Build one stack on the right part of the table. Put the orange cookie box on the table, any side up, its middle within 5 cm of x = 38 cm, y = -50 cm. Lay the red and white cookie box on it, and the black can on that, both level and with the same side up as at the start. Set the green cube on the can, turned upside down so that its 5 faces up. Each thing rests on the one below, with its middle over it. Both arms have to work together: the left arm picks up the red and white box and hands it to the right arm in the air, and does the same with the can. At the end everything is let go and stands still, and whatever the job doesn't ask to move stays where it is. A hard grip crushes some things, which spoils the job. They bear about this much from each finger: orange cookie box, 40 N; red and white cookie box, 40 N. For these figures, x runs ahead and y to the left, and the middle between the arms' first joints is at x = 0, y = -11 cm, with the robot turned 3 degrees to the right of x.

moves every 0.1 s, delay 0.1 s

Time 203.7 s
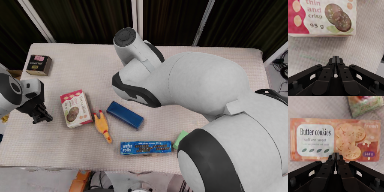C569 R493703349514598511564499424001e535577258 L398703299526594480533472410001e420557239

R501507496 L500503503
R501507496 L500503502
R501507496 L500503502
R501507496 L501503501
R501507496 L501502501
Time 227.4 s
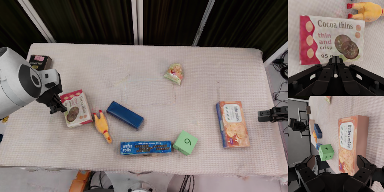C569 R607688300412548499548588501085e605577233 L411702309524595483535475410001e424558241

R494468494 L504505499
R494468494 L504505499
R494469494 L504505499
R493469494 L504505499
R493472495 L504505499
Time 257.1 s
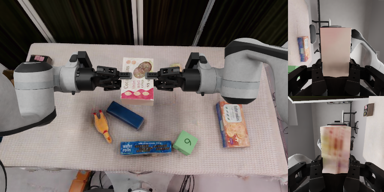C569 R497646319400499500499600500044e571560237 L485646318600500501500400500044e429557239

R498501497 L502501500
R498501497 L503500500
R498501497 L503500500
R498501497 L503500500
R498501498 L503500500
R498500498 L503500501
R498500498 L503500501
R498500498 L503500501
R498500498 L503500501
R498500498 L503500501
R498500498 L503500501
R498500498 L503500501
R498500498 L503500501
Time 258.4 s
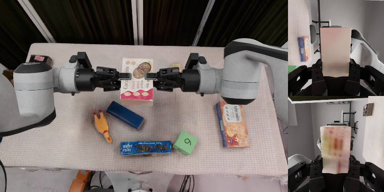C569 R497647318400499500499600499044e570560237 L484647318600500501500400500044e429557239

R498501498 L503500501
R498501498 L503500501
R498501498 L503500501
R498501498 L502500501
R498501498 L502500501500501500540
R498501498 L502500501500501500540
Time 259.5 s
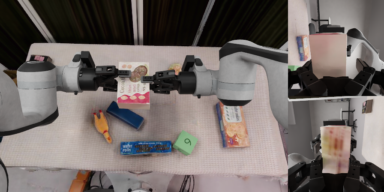C569 R494648316400500498500600498044e569560236 L487646317600500499500400499084e430557239

R509495507 L493503503
R509495507 L493503503
R509495507 L493503503
R509495507 L493503503
R509496507 L493503503
R507496505 L494503503
R512497503 L481503502498499502500
R517497501 L468502501496499503500
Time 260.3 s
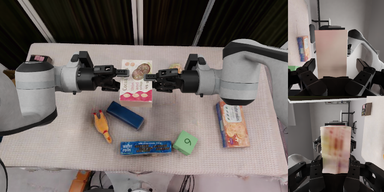C569 R497647318400501500501600499044e570560236 L485646318600500501500400500085e429557239

R521497500 L461502500495499504500
R529497498 L457504501489499508470
R534497496 L458504503484498511470
R540502492500498499500 L465504506482498513474
R544507489500498497500 L471505508483498514483
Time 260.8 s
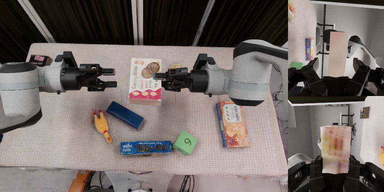C569 R505648319400501502501600500044e572560235 L471649321600507506506401509067e427557238

R545511487500498496500 L476505508484498513493
R545513485500498495500 L478506509484497513500
R544513484501498495500 L478508510484497513500
R543513484501497495500 L478509511484496513500
R543513483501497495500 L478509512484496513500
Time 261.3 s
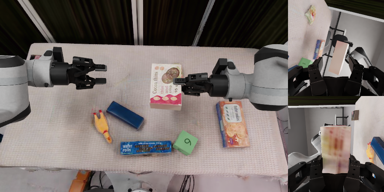C569 R523653317400508505508600499044e575560233 L462652326597522510518406528055e425556236

R544513484501497494500 L477510513484495513500
R544513484501497495500 L477510513485495513500
R544513485501496495500 L477510513485495512500
R545514485501496495500 L477510513485495512500
R544514486501496495500 L477511514485494512500
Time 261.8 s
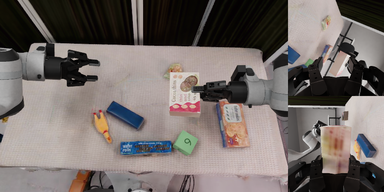C569 R539659313402518505518598499044e578560232 L454656331592536513527415546055e425556236

R544515486500495495500 L477513515484494513500
R545516486500495496500 L477514516484494513500
R544517487500495496500 L477515516485494512500
R545518488500495497500 L477515517485493512500
R546519488500495497500 L477516517485492513500
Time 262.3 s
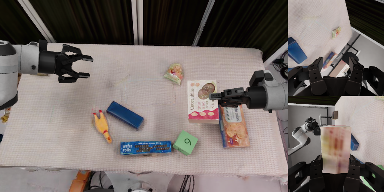C569 R556665309404528504528596500044e582561230 L446660337586549515531428562055e425556237

R545519488500494497500 L477516517485492513500
R546519488499494497500 L478515517485492513500
R546519488499494497500 L478515518486492513500
R546519489499494497500 L478515518486492513500
R546520489499493497500 L477515518486491513500
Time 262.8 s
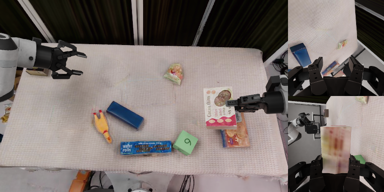C569 R571670305407536503536593500044e587563231 L439664342578560516531441575055e425557240

R547520488499493498500 L476515519486490512500
R546520488499493498500 L476514519487490512500
R542527489499494499500 L475515519487490513500
R537535490499494500500 L475515520486489514500
R530537492499495501500 L477514519487490513500
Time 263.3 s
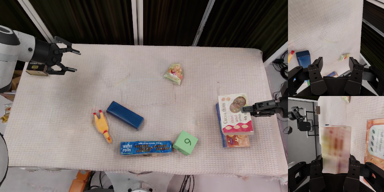C569 R589678301410543499543590501044e594568233 L430669348567573516525458587055e427560245

R519536495499495502500 L474515522487488514500
R511533497499496502500 L470517525486485516500
R506527498499496501500 L466519527485483517500
R505523499500496501500 L465519528485482518500
R505519499500496500500 L464519530485482518500
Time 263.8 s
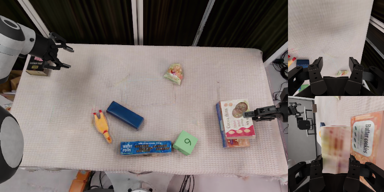C569 R594688300409542497542591501044e600575236 L420675355553584514514475596055e429563250

R504517499500497500500 L464520530486481519500
R504516499500497499500 L463520531487481519500
R503515499500497499500 L463520531487480519500
R503512498500497500500 L463520531488480519500
R503511498500497500500 L462520531489480520500
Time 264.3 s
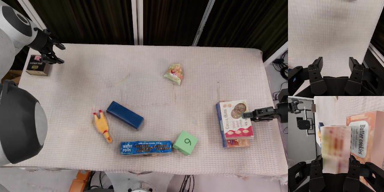C569 R594691300409542497542591501044e602577237 L408682363533594510493492599055e432570259

R503509498500497500500 L471515525492486516500
R503509498500497500500 L474515523493487515500
R503508498500497499500 L476514521494487514500
R503508498500497499500 L475512519494487514500
R503508498500497500500 L480508515496491512500
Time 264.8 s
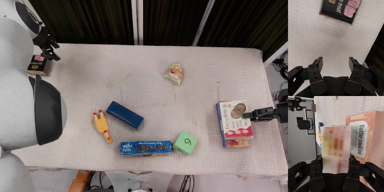C569 R594691300409542497541591501044e602577238 L400688369519598505477499597055e435578267

R503508498500497500500 L482508514496492511500
R503508498500497500500 L484507512497492510500
R502508498500497500500 L485506511497493510500
R502508498499497500500 L486505510497493509500
R502508498499497500500 L487504510498494509500
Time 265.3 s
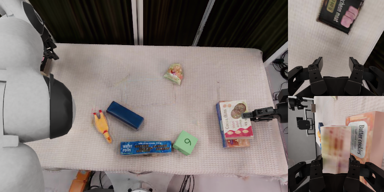C569 R594691300409542498542591501044e602577238 L396692373510600502466501594055e437584271

R502508498499497500500 L487504510498494509500
R502508498499497500500 L487504509498494509500
R502508498499497500500 L488503509498495508500
R502507498500497500500 L490501508498497507500
R501505499 L491498507499498506500
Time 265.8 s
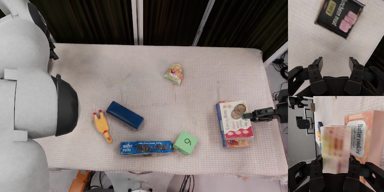C569 R595692300409542497542591501044e602578238 L394695374505600501461501592055e438587273

R501504499 L492497505499499505500
R500502499 L493496504499499505500
R500502499 L493495504499499505500
L494496504499499505500
L494496504499499504500
L494496504499499504500
L494496503499499504500
L494496503499499504500
L494496503499499504500
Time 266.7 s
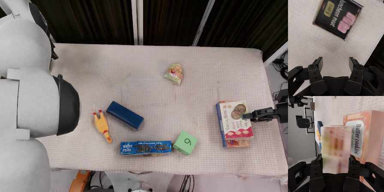C569 R595693300409542496542591502044e603579238 L393695375504600501460501592055e438588274

L494496503499499504500
L494496503499499504500
L495497503499499504500
L497498502
hold
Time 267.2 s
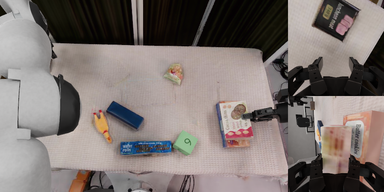C569 R595693300409542495542591503044e603579239 L391694375501600500459500591055e438589274

hold
hold
hold
hold
hold
R500500500499500500521 L500508499
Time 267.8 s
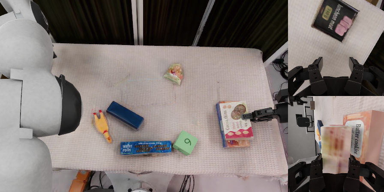C569 R595693300409542495542591503044e603579239 L391694376499600500459500591055e439589274

R500500500499500500521 L498517499
R503499500500501500519 L497526499
R506497502500501500510 L496531500501499499500
R511497502 L496533502
R516497502 L496533504503498498500
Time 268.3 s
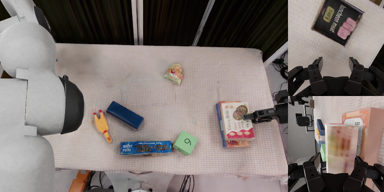C569 R595694299409542494542591502065e604580239 L390700374498600497459502591055e439592276

R518497502 L499531506503499497500
R519497502 L500528507504499497500
R519496501 L501522508504499497500
R520495501 L500517507504499496500
R519493502 L495511505504500496500
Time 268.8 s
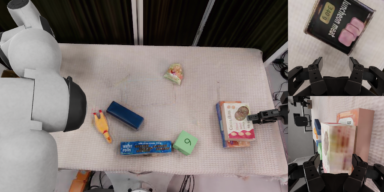C569 R601696298410544494544590502065e605581239 L388710373497600496458502591055e438597278

R518490503 L490507503505500496500
R516488503 L486505501505500496500
R515488504 L485504500505501496500
R512474503 L488504498504500496500
R508461503 L491504497504500496500
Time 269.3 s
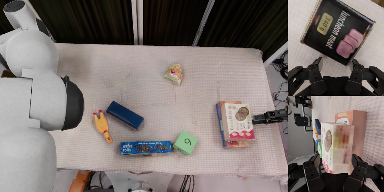C569 R606694298410543494543590503065e607583239 L383712372496600496457502590055e436598279

R506457503 L495504497504500496500
R505449502499502501520 L494504494504499496500
R503443502499502500520 L491504490504499496500
R502446502499502500517 L491504489504499496500
R501448502499503500509 L490503487504499496500
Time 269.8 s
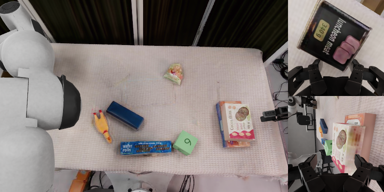C569 R609683299410542493542591504081e605580237 L380712371497600497455501589055e435598279

R500453502499503500500 L490502486504499496500
R499458502499503501500 L491500486504499496500
R498463503499504502500 L493499486503499496500
R498467503499504502500 L495498487503499496500
R498473504499504502500 L498497490504500496500
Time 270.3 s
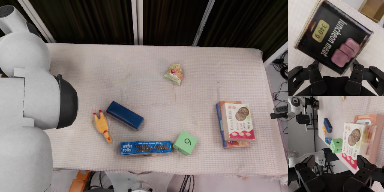C569 R610671298410544492543590504085e602574234 L375714368497600497452502588055e433598279

R497478505499504502500 L498497490504500496500
R496482505499504502500 L497497489504500497500
R496484505499504502500 L495497488504499497500
R496485505499504502500 L497498489504500496500
R496485505499504502500 L497498489504500496500
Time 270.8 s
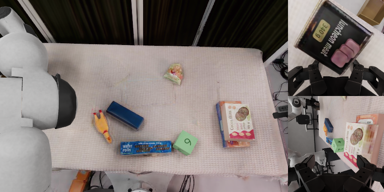C569 R610669298410544492544590504085e601573233 L374714366497600497451501587055e433597279

R496485505500504502500 L496498489504500496500
R497486504500503502500 L497498489504500496500
R497489502 L499498491504500496500
R497493501 L501497492504500497500
R497495502 L502498494504501497500
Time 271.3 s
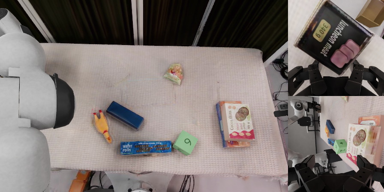C569 R610666299410543494543590503085e600573233 L371714364497600497450502586055e432596278

R497496501 L503498494504501497500
R498496501 L503498494504501497500
R498496501 L503498494504501497500
R498496501 L503498494504501497500
R498496501 L503498494504501497500
R497496501 L503498495503501497500
R498496501 L504498495502501497500
